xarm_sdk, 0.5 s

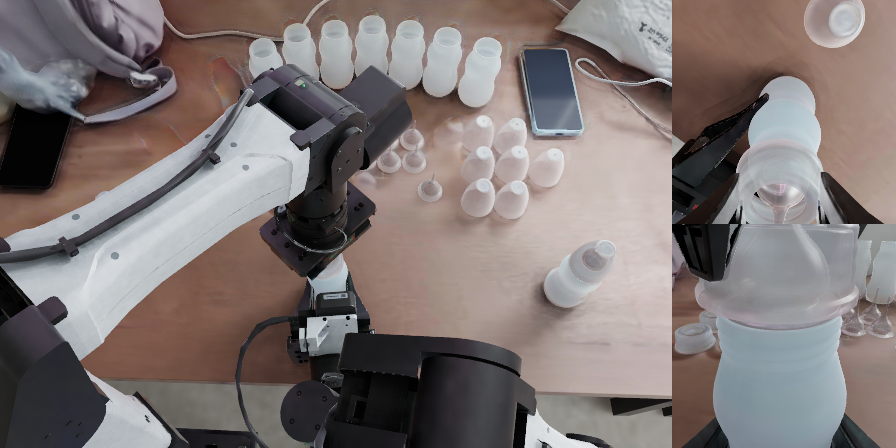R 213 46 49, 99 12 -8, 12 -99 2, 45. L 221 50 130, -3 2 -100, 73 -68 -3, 38. Camera -5 -1 704, 42 6 -91, 5 -100 -4
right.set_servo_cartesian([213.3, 46.2, 49.1, 166.1, -85.2, 21.0])
right.set_gripper_position(388)
left.set_servo_cartesian([221.4, 50.0, 130.1, -178.2, 0.5, 47.3])
left.set_gripper_position(325)

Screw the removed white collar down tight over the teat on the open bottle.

right.set_servo_cartesian([211.4, 47.4, 49.4, 165.5, -85.1, 21.9])
right.set_gripper_position(323)
left.set_servo_cartesian([221.6, 51.5, 124.0, -179.0, 0.1, 47.5])
left.set_gripper_position(259)
